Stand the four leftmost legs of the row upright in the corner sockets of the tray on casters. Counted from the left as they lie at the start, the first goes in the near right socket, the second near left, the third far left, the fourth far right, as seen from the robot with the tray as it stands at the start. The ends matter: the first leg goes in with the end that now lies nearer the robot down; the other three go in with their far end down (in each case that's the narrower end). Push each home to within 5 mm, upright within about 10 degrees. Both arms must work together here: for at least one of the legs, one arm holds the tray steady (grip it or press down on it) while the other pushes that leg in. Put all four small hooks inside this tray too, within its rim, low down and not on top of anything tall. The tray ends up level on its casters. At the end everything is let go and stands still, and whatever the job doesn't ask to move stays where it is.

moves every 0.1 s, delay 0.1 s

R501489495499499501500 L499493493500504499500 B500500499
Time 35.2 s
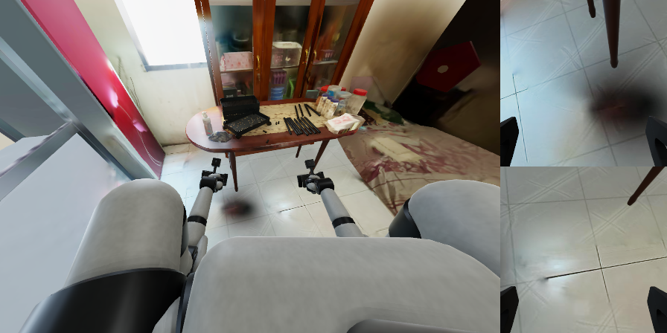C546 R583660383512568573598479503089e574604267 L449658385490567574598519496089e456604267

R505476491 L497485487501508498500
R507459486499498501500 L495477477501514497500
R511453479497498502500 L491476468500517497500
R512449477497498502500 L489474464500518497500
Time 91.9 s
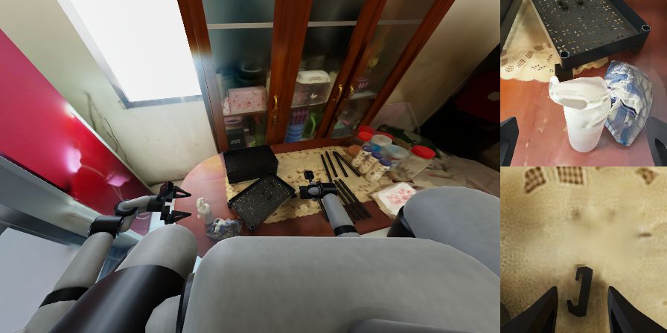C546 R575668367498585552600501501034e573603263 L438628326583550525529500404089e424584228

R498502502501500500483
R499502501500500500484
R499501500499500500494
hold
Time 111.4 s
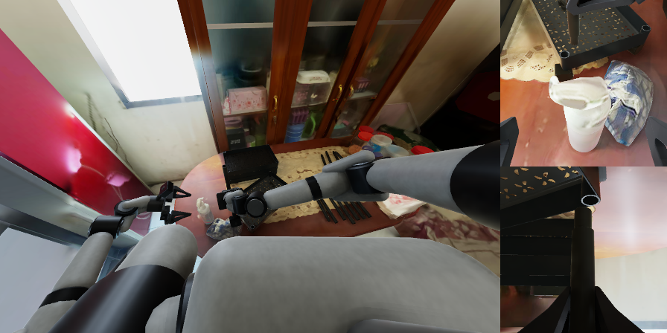C546 R476632342482571568404501474015e568557305 L438628326583550525529500404089e424584228

R496505504
R498507505
R498506505
R499503504
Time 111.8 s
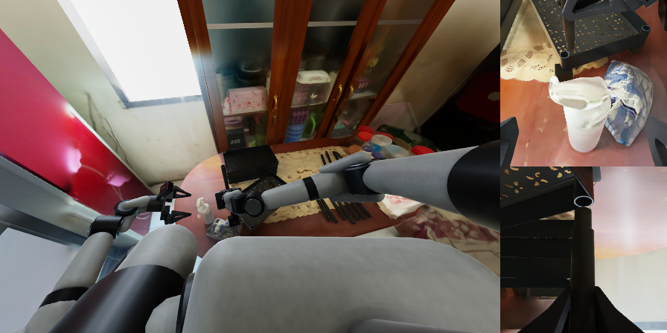C546 R475634343481571568404500473015e566558305 L438628326583550525529500404089e424584228

R500502501
hold
hold
R502501502
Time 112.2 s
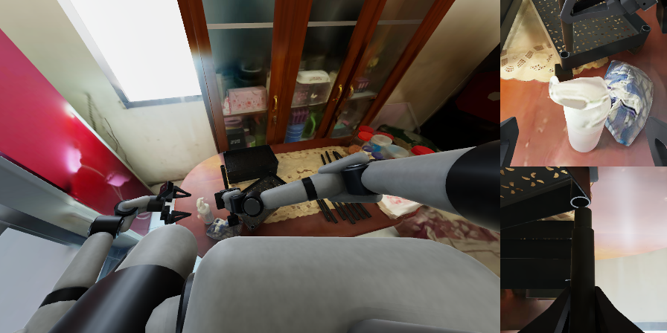C546 R474634343481571568404500473015e566559305 L438628326583550525529500404089e424584228

R502501502
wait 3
R500502502
R500505502
R499506503
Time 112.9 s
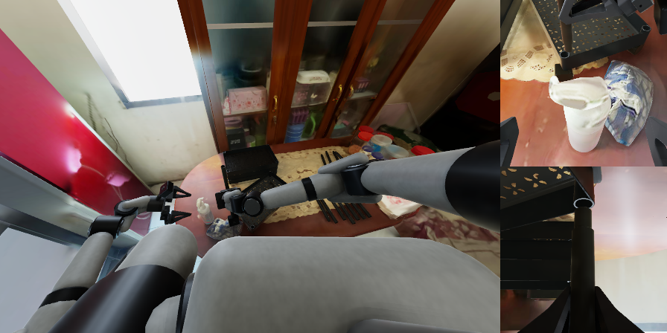C546 R475635344482571568403500474015e565559305 L438628326583550525529500404089e424584228

R498505502
R498503502
R498503502
R498503503
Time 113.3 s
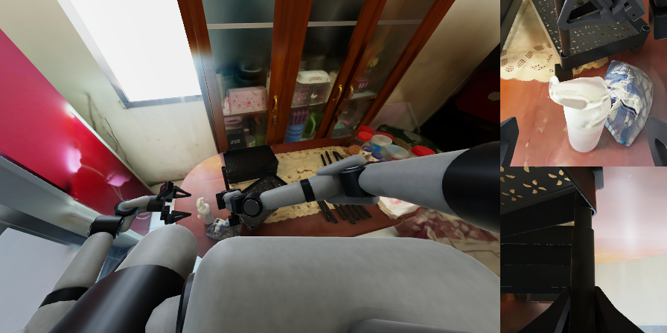C546 R474638345482571568404500474015e564560304 L438628326583550525529500404089e424584228

R498504503
R499505502
R499505501
R499503500
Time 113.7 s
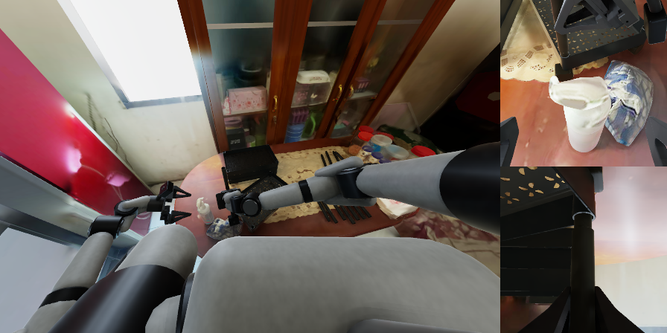C546 R474640346482571568404500474015e563561304 L438628326583550525529500404089e424584228

R499503500
R499504500
R500504499
R500503499
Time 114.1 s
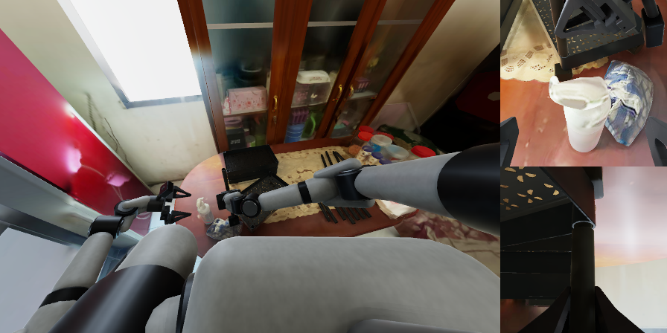C546 R474641346482571568404501474015e563562304 L438628326583550525529500404089e424584228

R500502500
R499503500
R500504499
R501505498
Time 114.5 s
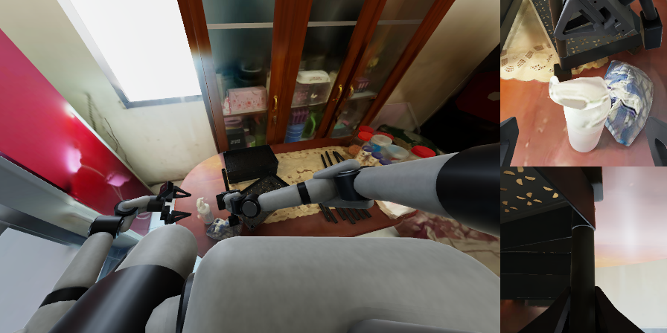C546 R474642347482571568404501473015e563563304 L438628326583550525529500404089e424584228

R500500500
hold
hold
hold
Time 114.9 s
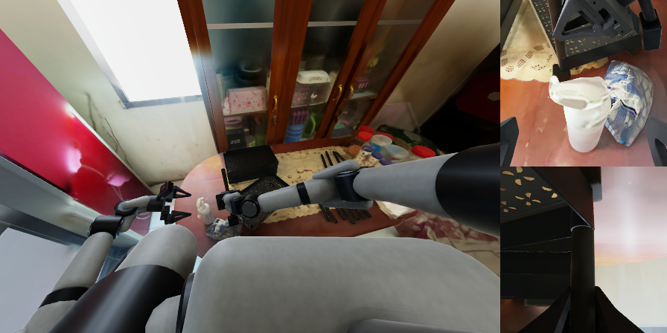C546 R473642347481570569404500473015e562563304 L438628326583550525529500404089e424584228

R501500499500500500523
R501500499500500500523
R503497491500500500521
R506494483
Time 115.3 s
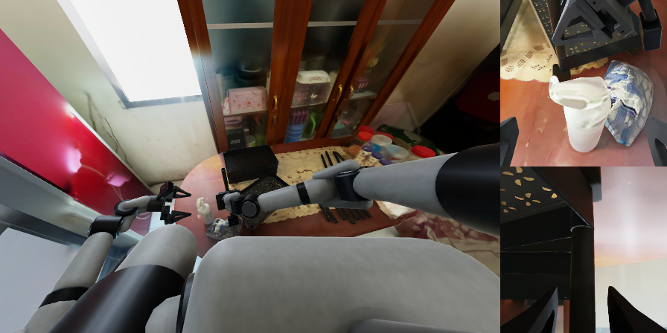C546 R473642346481571568404500473036e563563304 L438628326583550525529500404089e424584228

R512490473499503503477
R519486474499507506476
R517491482500506504487
R518494493499509506500
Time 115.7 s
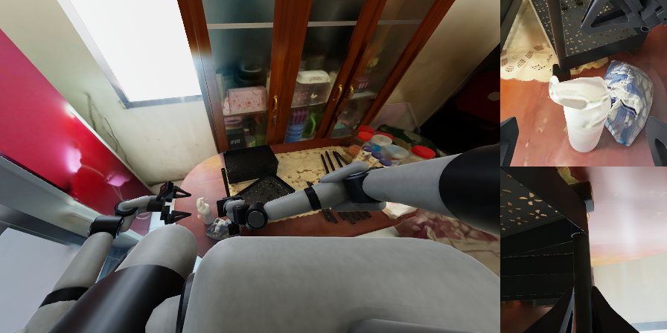C546 R476639336480571567403494477012e568563302 L438628326583550525529500404089e424584228

R520492500497514511500
R524492500496516513500
R525494502496515513500
R526494503496515513500
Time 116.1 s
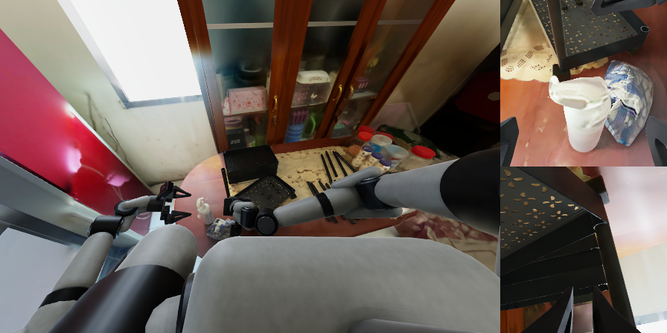C546 R484636335482571568402480495013e576565299 L438628326583550525529500404089e424584228

R527493503496515514500
R528494503496515514500
R530496504496515514500
R532497504496515513500
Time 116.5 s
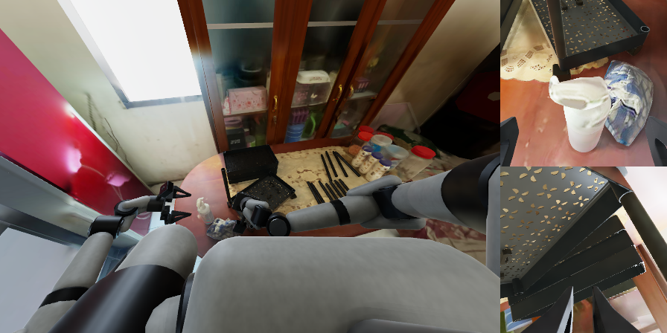C546 R494633337482571568409461516013e585566293 L438628326583550525529500404089e424584228

R533497504496515513500
R534497505496515514500
R536497506496516514500
R538498506496516513500
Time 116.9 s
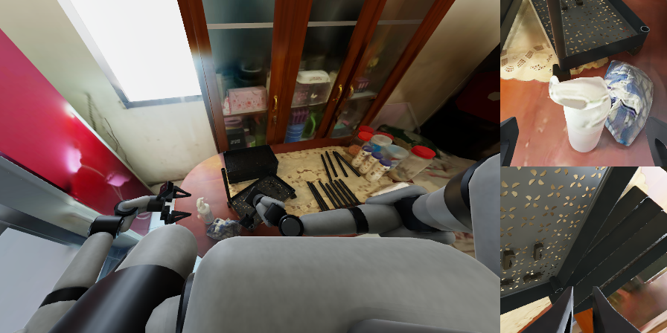C546 R506632339482571568424446536013e594567286 L438628326583550525529500404089e424584228

R538498505496515513500
R539498506497515513500
R540499506497515513500
R525501503498509508500
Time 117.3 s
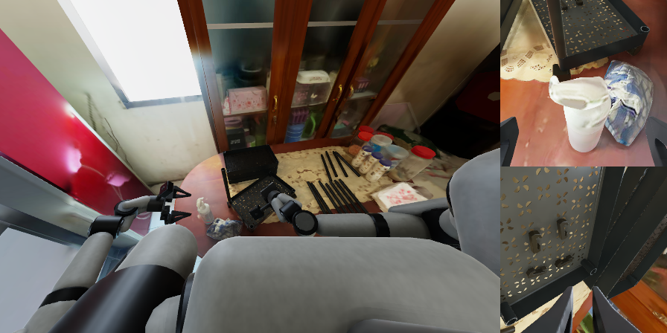C546 R520631343483571569444436552013e602566278 L438628326583550525529500404089e424584228

R525501503497509508500
R529499505497512511500
R526498505498509507500
R525502502497509507500
